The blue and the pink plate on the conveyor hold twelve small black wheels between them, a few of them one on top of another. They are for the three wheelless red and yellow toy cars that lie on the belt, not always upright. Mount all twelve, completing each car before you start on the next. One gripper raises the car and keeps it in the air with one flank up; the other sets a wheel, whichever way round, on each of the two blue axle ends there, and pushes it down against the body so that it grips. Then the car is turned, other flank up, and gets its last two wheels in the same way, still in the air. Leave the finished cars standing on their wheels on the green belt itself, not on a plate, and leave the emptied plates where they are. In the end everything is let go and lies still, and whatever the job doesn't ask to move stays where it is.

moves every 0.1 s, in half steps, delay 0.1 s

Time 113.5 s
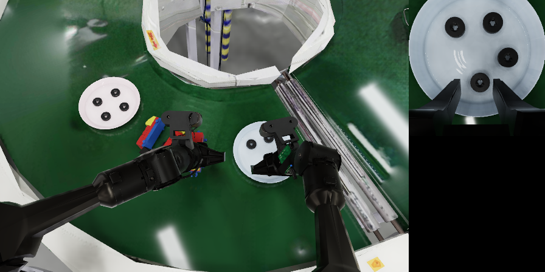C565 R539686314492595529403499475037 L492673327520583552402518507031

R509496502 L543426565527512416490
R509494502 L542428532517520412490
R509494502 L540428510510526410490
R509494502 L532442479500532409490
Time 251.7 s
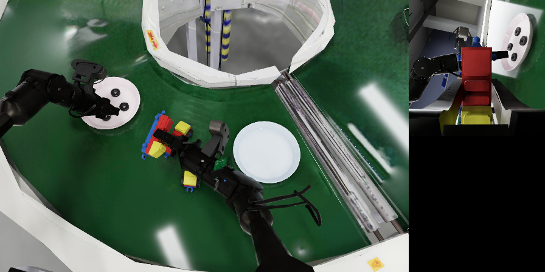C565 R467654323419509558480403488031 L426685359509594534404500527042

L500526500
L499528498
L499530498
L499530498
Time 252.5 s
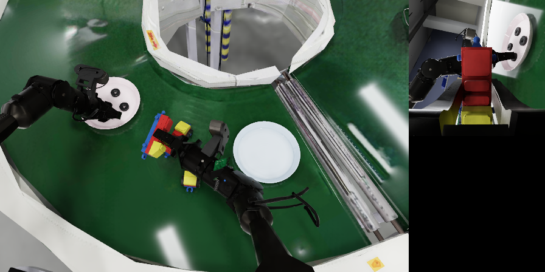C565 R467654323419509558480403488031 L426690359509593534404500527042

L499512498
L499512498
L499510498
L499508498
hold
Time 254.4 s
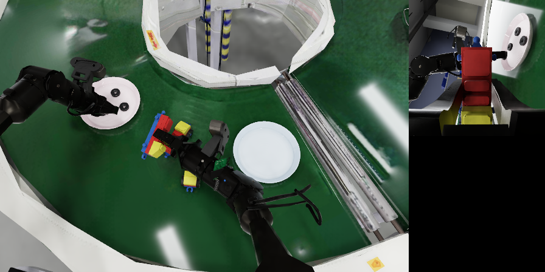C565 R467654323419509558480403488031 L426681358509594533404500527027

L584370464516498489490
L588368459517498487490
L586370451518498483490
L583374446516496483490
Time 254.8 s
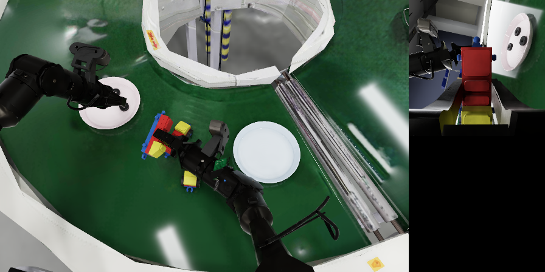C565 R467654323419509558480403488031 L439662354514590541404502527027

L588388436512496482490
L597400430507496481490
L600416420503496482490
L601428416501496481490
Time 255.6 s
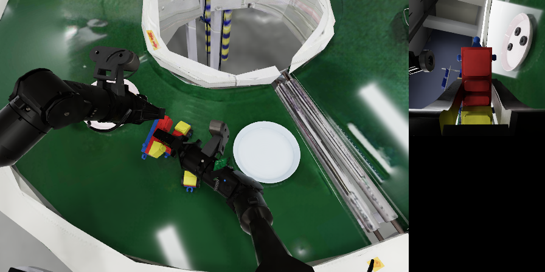C565 R467654323419509558480403488031 L468640333528584546405517525027

L516526512
L506510507500500500490
L504498505
L504494505
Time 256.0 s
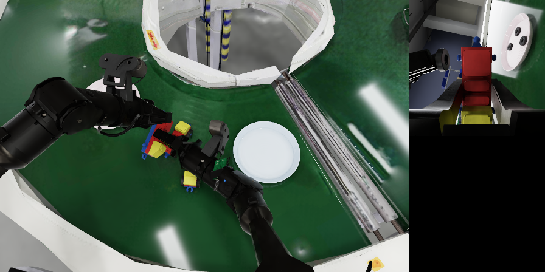C565 R467654323419509558480403488031 L469644334528584546405518524027

L504494505
L504494505
L505494505
L505494505
L505494505
L504494507
L504494507
L505494505
L505494505
L505494505
L505494505
L505500505
L505506505
L506510507501500502490
L506514507
L506510507
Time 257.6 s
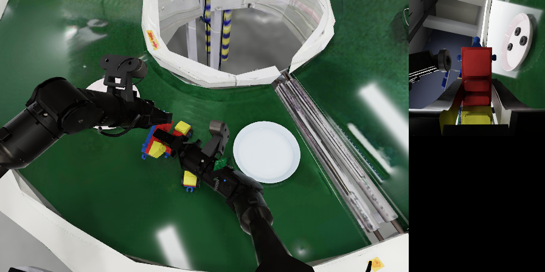C565 R467654323419509558480403488031 L469645334527585545405518524027

L504504505
L504500505
L504500505
L504500505
L504500505
L504500505
L503500503
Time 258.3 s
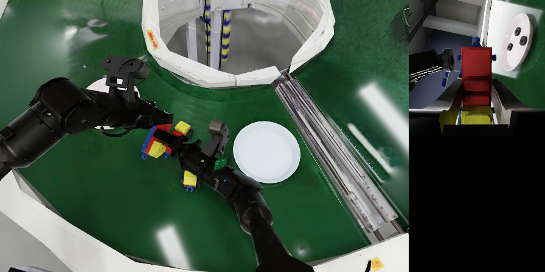C565 R467654323419509558480403488031 L470646334527585545405517524027

hold
hold
hold
L504502499
L504504499
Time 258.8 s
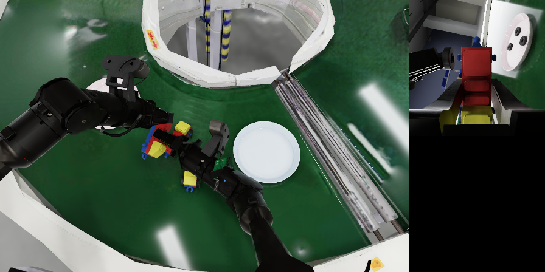C565 R467654323419509558480403488031 L470646334527585546405517524027

L504504499
hold
hold
hold
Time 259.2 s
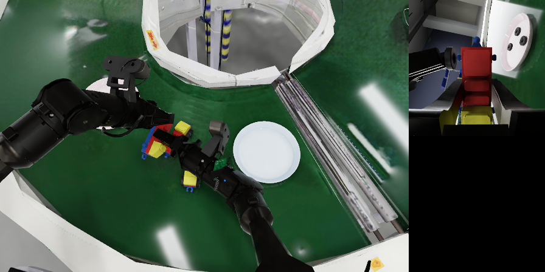C565 R467654323419509558480403488031 L470647334527585546404517524027

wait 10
L500502500498500501490
L500504500
L500506500
L502504499498500501490
L502510501497500503490
L502514501
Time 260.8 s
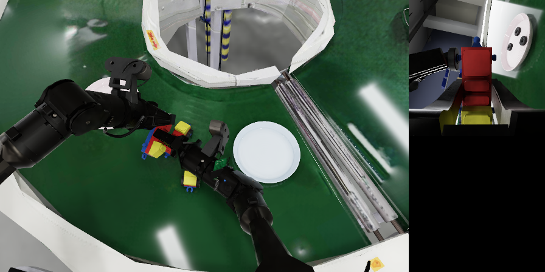C565 R467654323419510558480403488031 L470648335526585545404517524027

L504516501495500504490
R499496498 L504518501495500504490
R499496498 L502520501495500504490
R499494498 L502518499495500504490
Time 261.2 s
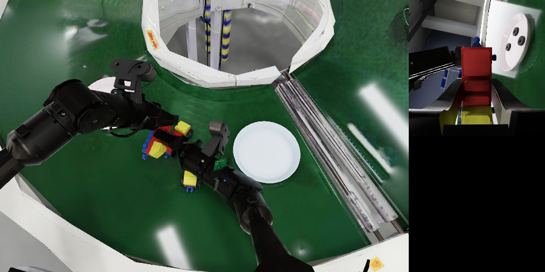C565 R467655323419510558479403489031 L471650335525586544404516524027

R497492497 L501514498
R497490497 L499512496
R496488495 L499508496
R496486495 L499508496
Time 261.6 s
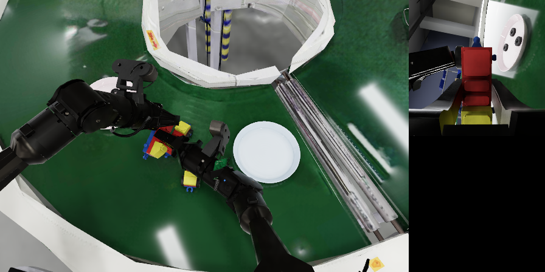C565 R467656323420511559479403490031 L472651336525587544404516524027

R496486495 L499508496
R496486495 L498502494
R496486495 L496498495498500501490
R496486495 L496494493
R496486495 L494490493
R496488495 L494490493
R497488497 L496492493
R499490496 L496492495
R499492496 L496494495
R499492496 L496494495
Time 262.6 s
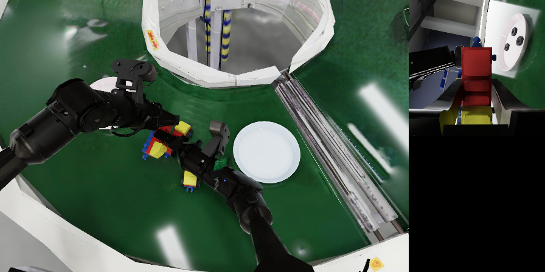C565 R467656323419511558479403489031 L471651335525587543404515524027

R499492498 L496494495
R499492498 L496494495
R499492498 L496494495
R499492496 L496494495
R499492498 L496494495
R499494498 L497496497
R499494498 L497498497
R500496500
hold
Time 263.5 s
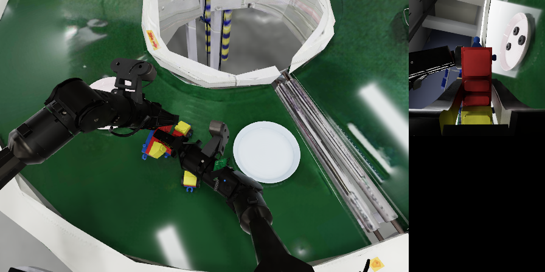C565 R467655323419510558480403488031 L471650335525587543404515524027

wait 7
L497502497500500500514
L495500495500500500511
L495500495500500500509
L498496499
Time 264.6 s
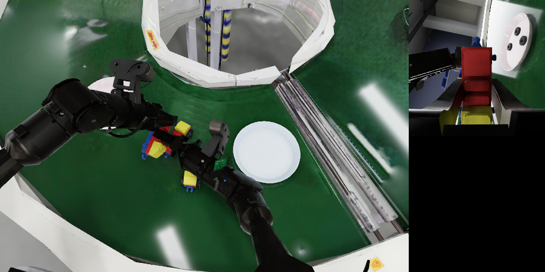C565 R467654323419509558480403488031 L470650334525587543404515524037

L498494501501500498500
L498490501
L493466491503500497500
L486442481507500496500
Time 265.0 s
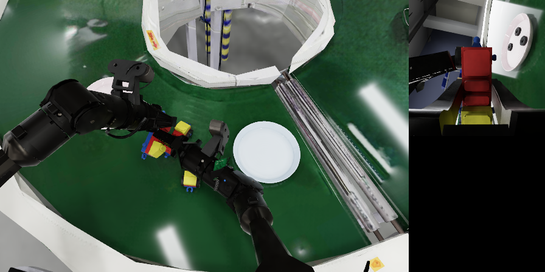C565 R467654323419509558480403488031 L470650334525587543404515524037

L477416486511500493500
L472400495514498490500
L458436551512498497500
L447478602511500503500
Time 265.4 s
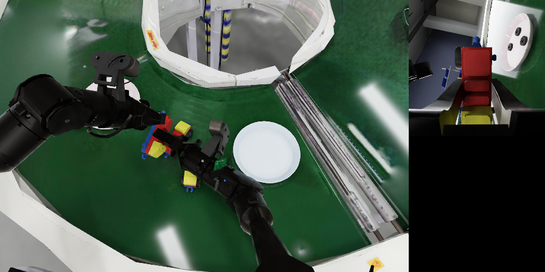C565 R467654323419509558480403488031 L466638331527585546405517525037

L433518633509500510500
L428544638506500513500
L431564627502500514500
L433572618499500513500
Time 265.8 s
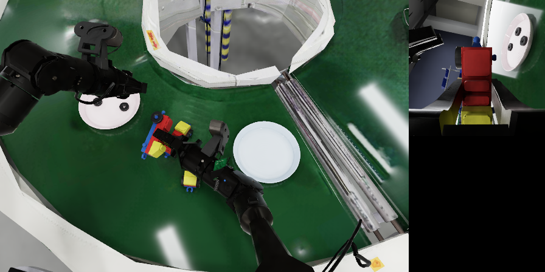C565 R467654323419509558480403488031 L454641351522585548404511525037

L436586605495502512500
L435594597492502510500
L432598583491502511500
L428598576490502509500
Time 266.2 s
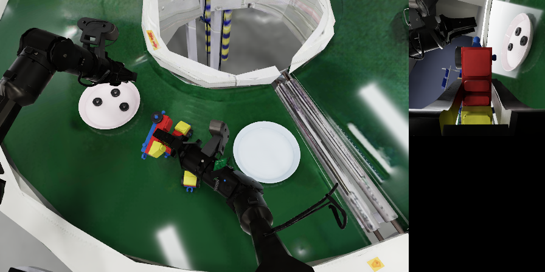C565 R467654323419509558480403488031 L442659368514589543403504525037

L437588571497502505500
L444578569504500501500
L468556548508500498500
L487538528509500495500
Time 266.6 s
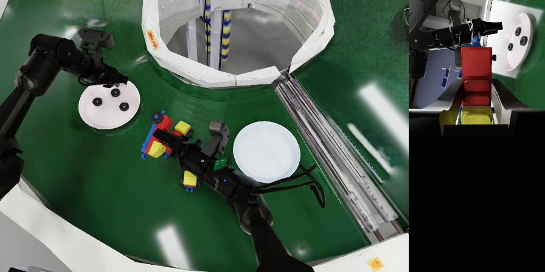C565 R467654323419509558480403488031 L430678378510592538403500525037

L504512507505500496500
L510494499504500499500
L509480502
L509478502
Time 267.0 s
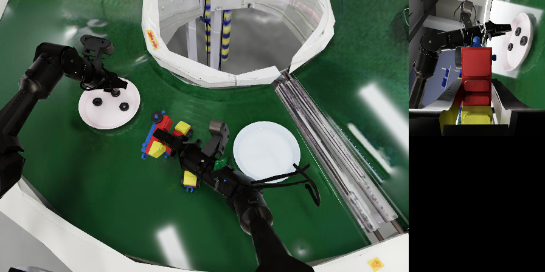C565 R467654323419509558480403488031 L429685379510592538403500525037

L507476502
L507478502
L507476504505500496500
L507476504505500496500
L505476503
L507476504
L507476504505498496500
L507476504505498496500
L507476504505498496500
L507476504505498496500
L507476504505498496500
L505478503
L505480503
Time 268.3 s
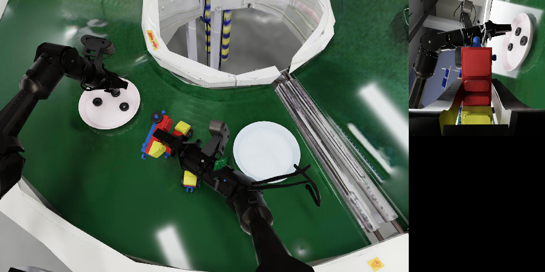C565 R467654323419509558480403488031 L429684379510592538403500525037

L505484503
L503492503
L503494503
L503492503
L503494503
L503494503
L503494503
L503494503
L503492503
L502494501
L502494501
L502494501
L502496501
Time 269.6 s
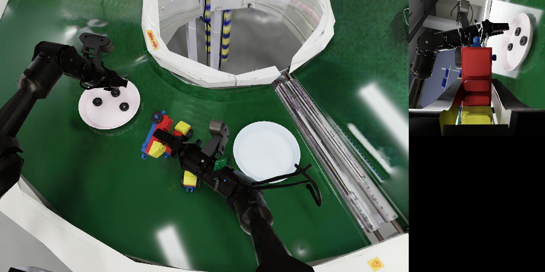C565 R467654323419509558480403488031 L429683379510591539403500525037

L502496501
L502496501
L502496501
L502496501
L502496501
L502496501
L502496501
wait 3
L500508500
L500518500
L499526498
L499532496
L499522498
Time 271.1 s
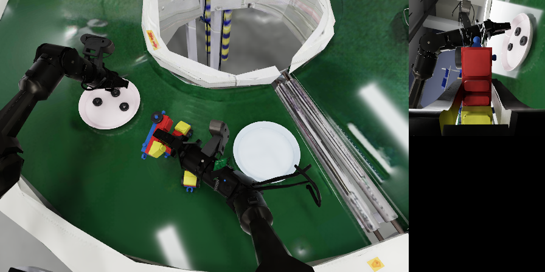C565 R467654323419509558480403488031 L430684380510591540403500525037

L499520498
L499520498
L499524498
L499526496
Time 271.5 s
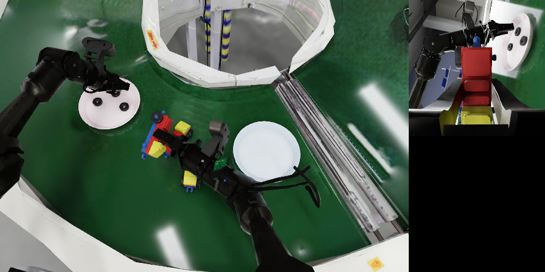C565 R467654323419509558480403488031 L430687380511591540403500525037

L499528496
L499530496
L501524496
L501520498
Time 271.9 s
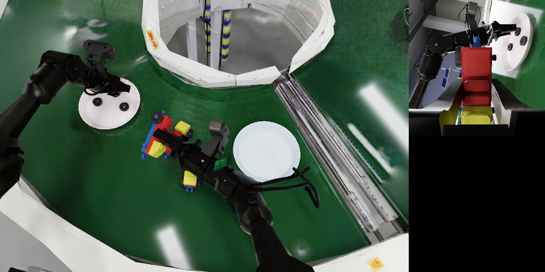C565 R467654323419509558480403488031 L430689380511591541403500524037

L499518496
L499516496
L499516496
L499516496
L499516496
L499516496
L499514496
L499510496
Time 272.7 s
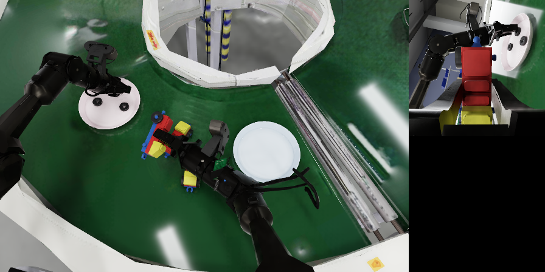C565 R467654323419509558480403488031 L430690380511591540403500525037

L499506498
hold
hold
hold
L500500500500502500463
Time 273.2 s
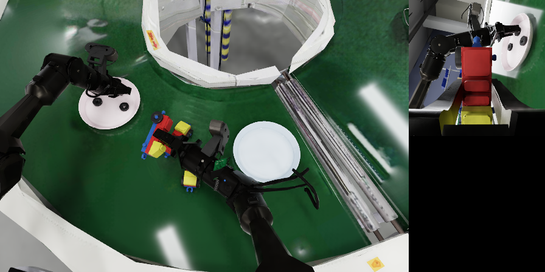C565 R467654323419509558480403488031 L430691379510591540403500525037

L500500500500502500463
L498498501500502500474
L498498501500502500475
L498498501501500502475
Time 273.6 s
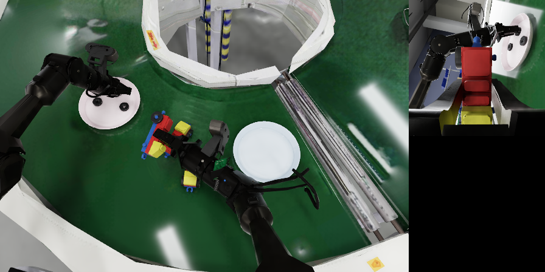C565 R467654323419509558480403488031 L430691379511591540403501525027

L496498501
L495472497499500502490
L494448493
L503418489
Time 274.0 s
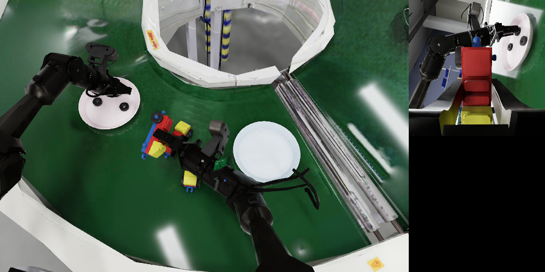C565 R467654323419509558480403488031 L430690379511591539403501525027

L513398486502502501490
L540376472511508495490
L561366458520512490490
L574366436522514488490
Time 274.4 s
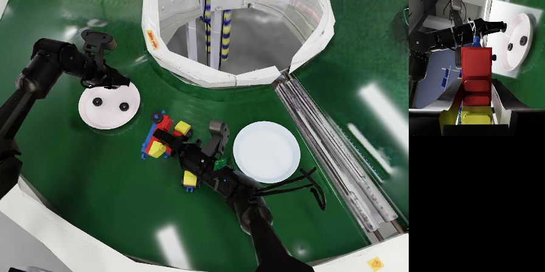C565 R467654323419509558480403488031 L434675377513590541404501528027

L576372423519514486490
L571380412519514486490
L563386406519514486490
L558402395517516487490
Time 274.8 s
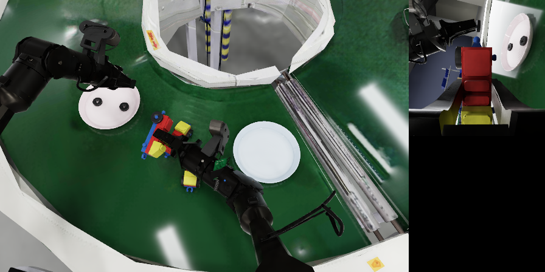C565 R467654323419509558480403488031 L447654363523584549407504537027

L558414386515518486490
L557440376509520487490
L557458370507520488490
L550480364503520489490
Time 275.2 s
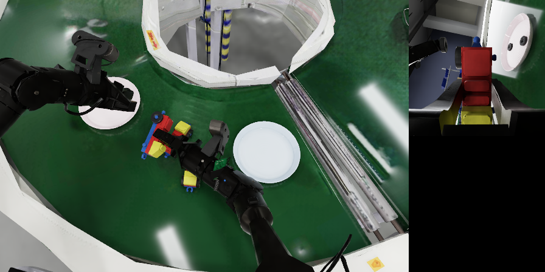C565 R467654323419509558480403488031 L456639342534579551412506548027

L545496363501522489490
L536522399500516492490
L534542437500512494490
L530558481
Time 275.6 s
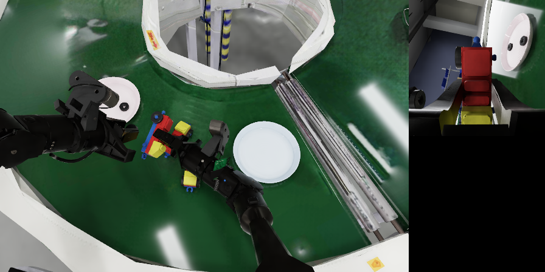C565 R467654323419509558480403488031 L462637319543577547419510558027

L527564509498502501490
L516544519
L505528519497498505490
L504522515
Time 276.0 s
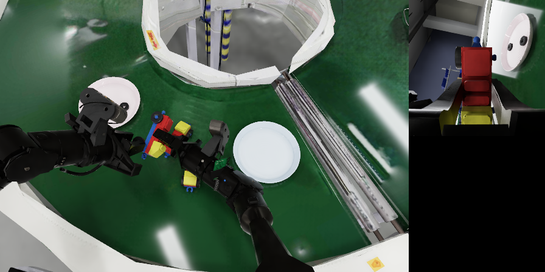C565 R467654323419509558480403488031 L464643316545576546420511560027

L504520515
L505520517
L505518517
L505518517
L505518517
L505518517
L505518517
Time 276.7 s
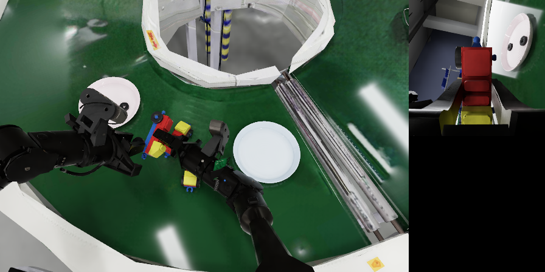C565 R467654323419509558480403488031 L464644316544577546420511559027

L504516513
L503508510
L502500506
L501498504
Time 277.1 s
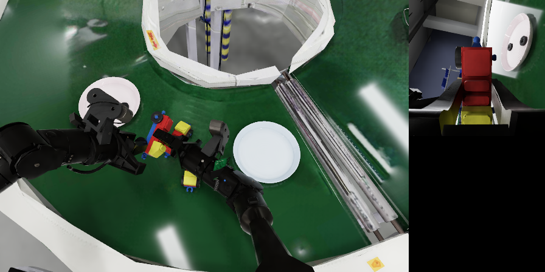C565 R467654323419509558480403488031 L465646317543578545420510559027

L501498504
L499498504
L499498504
L501498504
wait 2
L501498504
L501498504
hold
L501504504
L502510506500500500490
L501512504
L501516502497500503490
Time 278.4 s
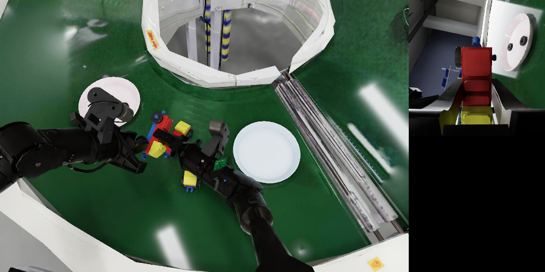C565 R467654323419509558480403488031 L465646318543578546420510559027

L501520502
L501516502
L498510501
L498506499
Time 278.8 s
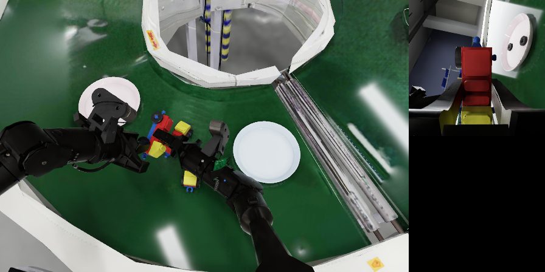C565 R467654323419509558480403488031 L466648319542579545420509559027

L498504499
L498504499
L498504499
L498504499
L498504499
L498504499
L498504499
L498504499
L499504498
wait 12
L499504498
L499506498499500502490
L500506500
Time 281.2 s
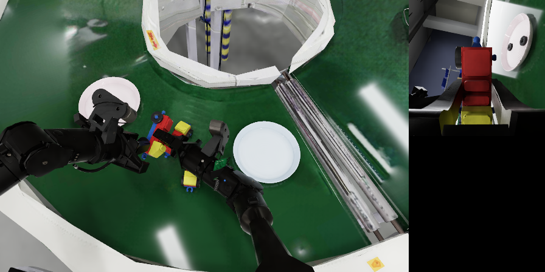C565 R467654323419509558480403488031 L465649319542579544420509559027

L501506502
L501512502497500503490
L503516503
L503520503495500505490
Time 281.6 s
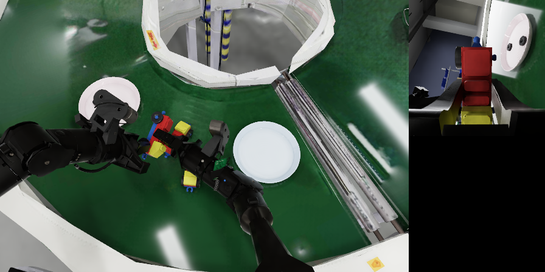C565 R467654323419510558480403488031 L466651319541580544420509559027

L503522503495500505490
L503520503495500505490
R499494498 L503520503495500505490
R499492496 L501516502
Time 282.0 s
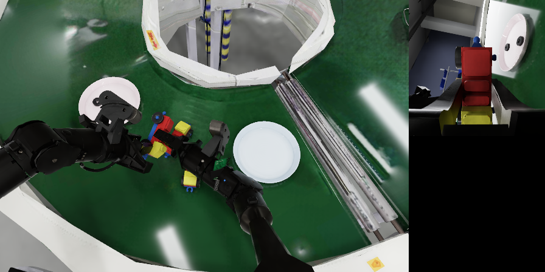C565 R467656323420511558479403489031 L466653319540581542420509559027

R496490495 L500512500
R496488495 L498510499
R496486495 L498510499
R496486495 L498510499
R496486495 L498506499
R496486495 L497502497499500502490
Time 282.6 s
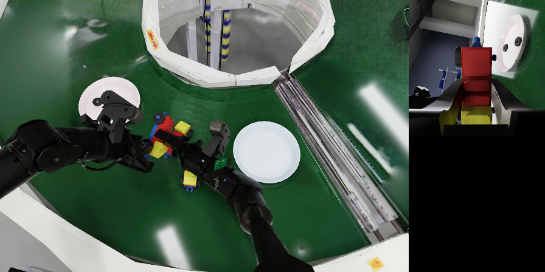C565 R468656323420512559478403490031 L466654320540581542420509559027

R496486495 L495496497
R496488495 L495492495500500500490
R496488495 L495492495
R496490495 L495494497
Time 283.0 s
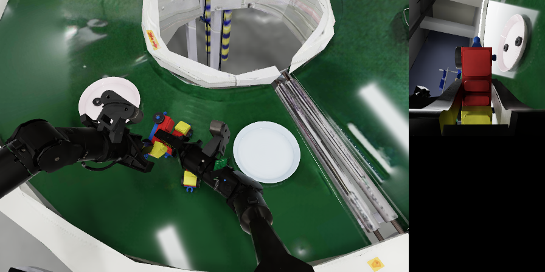C565 R467656323420511559479403489031 L466653319540581542420509559027

R497492497 L495496497
R497492497 L497496497
R497492497 L497496497
R497492497 L497496497
R497492497 L497496497
R497492497 L497496497
R497492497 L497496497
R499494498 L497498497
R499494498
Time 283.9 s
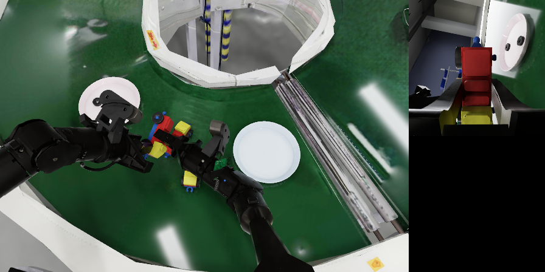C565 R467655323419510558480403489031 L466653319540581542420509559027

R499496498
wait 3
L498500499500500500514
L498500499500500500512
L498498499502500499509
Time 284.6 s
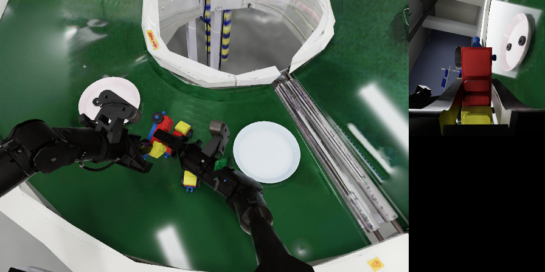C565 R467654323419510558480403488031 L466652319540581542420509559032

R502504501 L498496499
R502504501 L496496499
R501506502 L496494499
R501506504 L485474492
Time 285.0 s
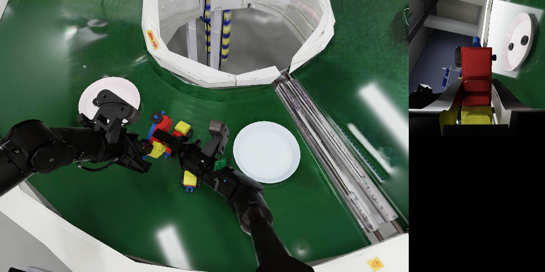C565 R467654322419509558480403487031 L466652319541581543420509559037

R503508503 L477454484498498501500
R504510505 L468430482501496502500
R506514507 L467414486
R506516507495504497490 L460448534497480503500
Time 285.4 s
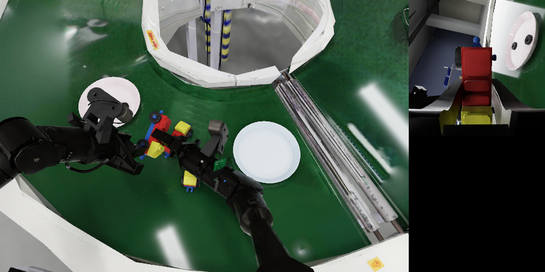C565 R466652322418507557481403486031 L462646316539582541420509559037

R506516507495504497490 L454490581489464507500
R506518507495502497490 L447532614484452509500
R506520507495504497490 L442556622482448511500
R506520507495504497490 L436562620484448509500
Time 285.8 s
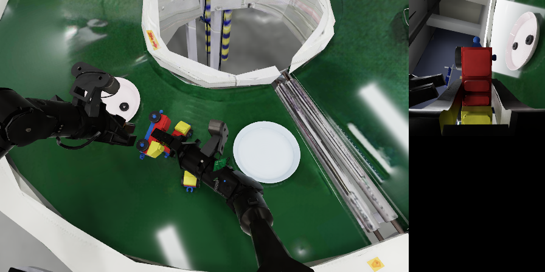C565 R466652322418507557482403486031 L455644328529585543410509543037

R507520509495504497490 L430560615486448508500
R506522507495504497490 L422560609488448508500
R506522507495502495490 L414560603488448510500
R506522507495502495490 L408560594490448509500
